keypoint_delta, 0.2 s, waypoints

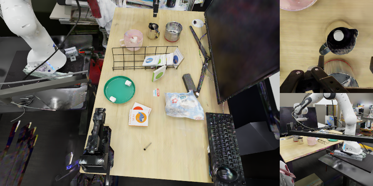R 99 631 887, 0 100 0, 6 0 100, 70. Camera 822, 1 89 46, 100 -1 0

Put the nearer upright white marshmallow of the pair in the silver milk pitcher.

done
